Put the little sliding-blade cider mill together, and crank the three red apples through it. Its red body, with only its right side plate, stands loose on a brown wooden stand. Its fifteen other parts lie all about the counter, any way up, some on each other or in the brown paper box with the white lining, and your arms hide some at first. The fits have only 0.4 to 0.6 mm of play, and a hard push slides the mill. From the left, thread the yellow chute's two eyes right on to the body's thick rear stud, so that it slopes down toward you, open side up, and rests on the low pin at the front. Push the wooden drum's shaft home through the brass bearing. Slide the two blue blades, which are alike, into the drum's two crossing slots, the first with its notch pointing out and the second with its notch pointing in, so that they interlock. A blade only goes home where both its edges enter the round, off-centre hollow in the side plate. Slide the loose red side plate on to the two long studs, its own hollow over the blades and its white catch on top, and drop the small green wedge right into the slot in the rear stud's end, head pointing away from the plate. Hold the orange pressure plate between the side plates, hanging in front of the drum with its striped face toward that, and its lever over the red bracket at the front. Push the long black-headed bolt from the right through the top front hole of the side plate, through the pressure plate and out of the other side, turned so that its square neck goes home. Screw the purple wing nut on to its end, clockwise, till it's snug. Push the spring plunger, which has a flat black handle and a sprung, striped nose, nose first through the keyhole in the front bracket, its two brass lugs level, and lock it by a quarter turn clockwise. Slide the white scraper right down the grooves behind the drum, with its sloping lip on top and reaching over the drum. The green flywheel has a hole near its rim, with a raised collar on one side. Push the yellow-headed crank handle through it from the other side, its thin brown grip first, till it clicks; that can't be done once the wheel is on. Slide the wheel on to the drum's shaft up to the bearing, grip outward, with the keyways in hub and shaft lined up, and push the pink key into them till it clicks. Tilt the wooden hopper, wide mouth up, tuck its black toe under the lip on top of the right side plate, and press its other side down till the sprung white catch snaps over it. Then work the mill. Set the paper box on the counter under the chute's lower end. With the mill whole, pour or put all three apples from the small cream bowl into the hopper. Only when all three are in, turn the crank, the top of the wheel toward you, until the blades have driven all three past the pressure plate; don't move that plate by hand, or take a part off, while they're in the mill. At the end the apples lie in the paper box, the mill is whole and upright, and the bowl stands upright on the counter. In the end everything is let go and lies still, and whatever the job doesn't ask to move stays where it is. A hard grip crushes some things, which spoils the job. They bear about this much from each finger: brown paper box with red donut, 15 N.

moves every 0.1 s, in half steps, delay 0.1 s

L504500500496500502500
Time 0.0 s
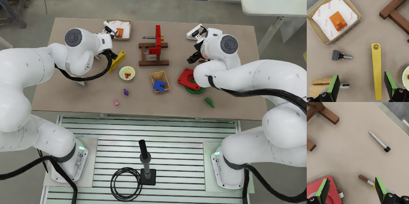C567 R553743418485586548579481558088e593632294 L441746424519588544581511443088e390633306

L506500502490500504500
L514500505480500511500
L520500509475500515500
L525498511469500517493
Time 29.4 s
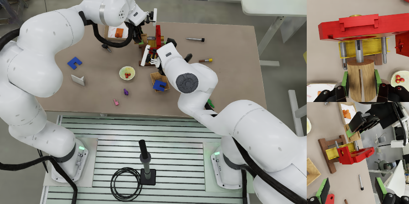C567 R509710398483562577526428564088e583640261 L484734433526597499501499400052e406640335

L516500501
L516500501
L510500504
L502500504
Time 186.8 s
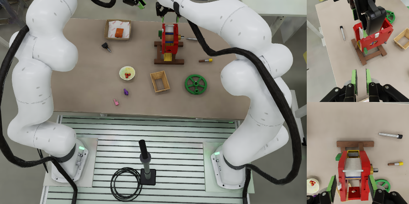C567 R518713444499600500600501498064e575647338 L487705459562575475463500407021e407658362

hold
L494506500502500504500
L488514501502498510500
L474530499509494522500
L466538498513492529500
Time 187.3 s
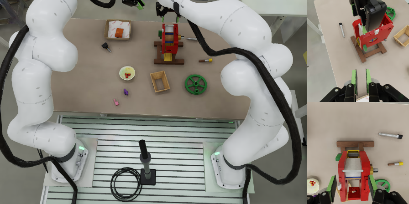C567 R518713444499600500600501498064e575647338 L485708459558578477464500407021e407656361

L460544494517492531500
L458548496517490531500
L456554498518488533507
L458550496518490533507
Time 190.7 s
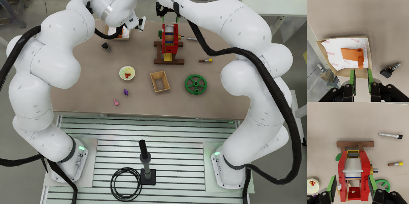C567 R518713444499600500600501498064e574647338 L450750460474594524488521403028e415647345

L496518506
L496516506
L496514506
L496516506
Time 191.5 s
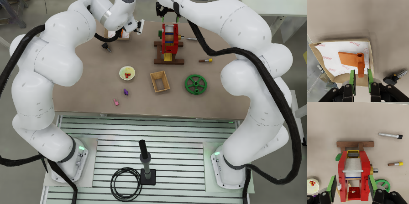C567 R518713444499600500600501498064e574647338 L449755461475594524489522403028e415648347

L498508504
L498504502
hold
hold
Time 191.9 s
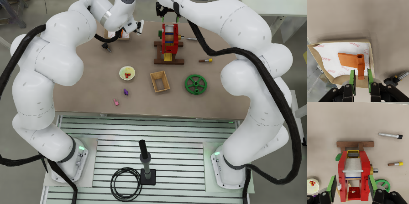C567 R518713444499600500600501498064e574647338 L448757462475594524489522403028e416649347

L500500502500500500473
L500500502500500500473
L500500502500500500475
L500500500500500500485
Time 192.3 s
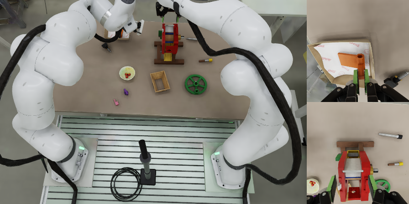C567 R518713444499600500600501498064e574647338 L448757462475594524489522403014e416649347

L500500500500500500489
L500500500500500500489
L500500500500500500489
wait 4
L500496500
L500490500
L500468500
L500450498
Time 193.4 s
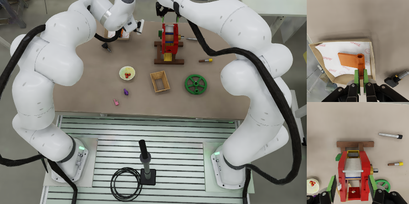C567 R518713444499600500600501498064e574647338 L449755462475594525489522403012e415649347

L500446498
L500456496
L502480496
L502494496
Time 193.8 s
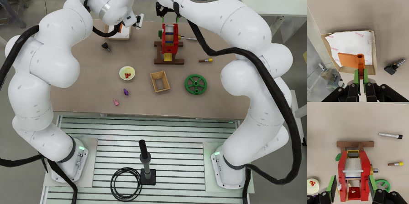C567 R518713444499600500600501498064e574647338 L448745462475593525489523403012e414646345

L502502496
hold
hold
hold
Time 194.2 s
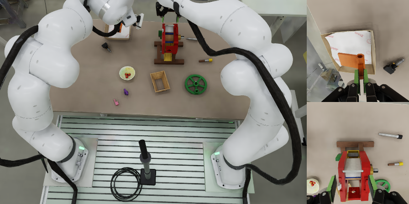C567 R518713444499600500600501498064e575647338 L448745462475594524489522403012e413646344

hold
R506496502500496502500
R512492503502490502500
R526486507504478504500
R534482508504470504500
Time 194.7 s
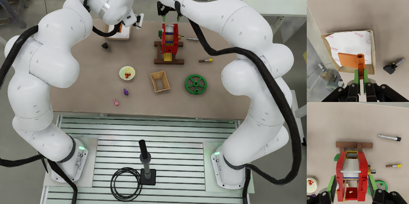C567 R521712445499600501600501507064e576646337 L448745462475594524489522403012e413646344

R541486510504468504494
R541490510504466506494
R539500510504464506486
R543504510504464506490
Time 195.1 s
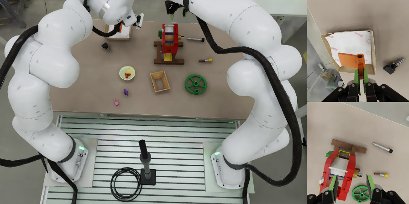C567 R530709447496600503595503532055e579644335 L448745462475594524489522403012e413646344

R541510510506466506482
R539514510506466506490
R540522508506464504483
R541528510504464504491
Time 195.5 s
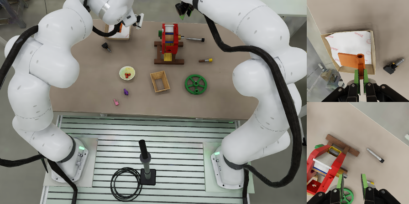C567 R538711450492600505585504553036e583642333 L448745462475594524489522403012e413646344

R541536510504466506492
R541538510504466506500
R541544510506466506500
R539550510506466506500
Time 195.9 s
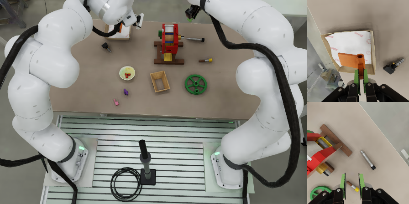C567 R547719452488599506568504573027e585642333 L448745462475594524489522403012e413646344

R539556510506466506500
R537558510504466504500
R522540509504480504500
R520540507504482504500
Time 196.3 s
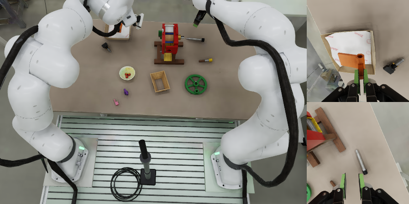C567 R555730454485599505549503587027e588642335 L448745462475594524489522403012e413646344

R526548507504474504500
R528552507502478504500
R525550511504482504500
R516540505504482504500
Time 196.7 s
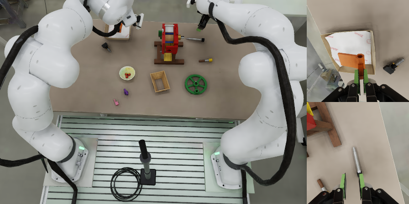C567 R560740456482598505534502594027e589644338 L448745462475594524489522403012e413646344

R518542503504484504500
R518538507502486502500
R508522506502492502500
R504514504502494502500
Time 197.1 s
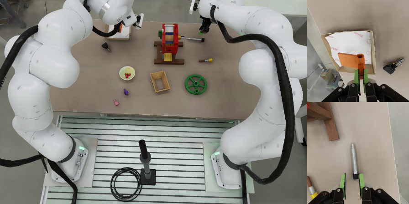C567 R564748457480598504523500597027e591646341 L448745462475594524489522403012e413646344

R506514502502492502500
R508518502500494502500
R506516504502496502500
R504512504502496502500
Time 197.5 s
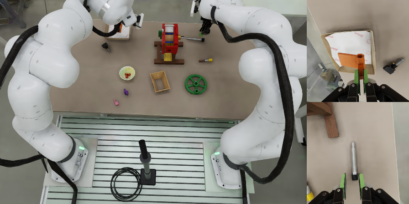C567 R565751457479598504519500598027e591647342 L448745462475594524489522403012e413646344

R506512502502496502500
R506514502502496502500
R504510502
R500504500
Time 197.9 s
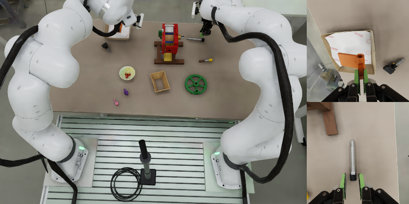C567 R566754458479598504516499599027e592648343 L448745462475594524489522403012e413646344

hold
hold
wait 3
R498510500
R496518500500498500500
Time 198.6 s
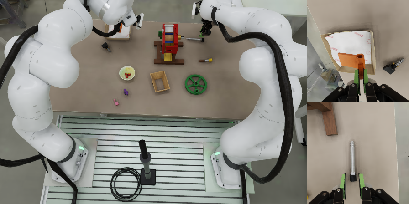C567 R566754458478597504516499599027e592648344 L448745462475594524489522403012e413646344

R492532502
R490536504
R492532504
R494520502
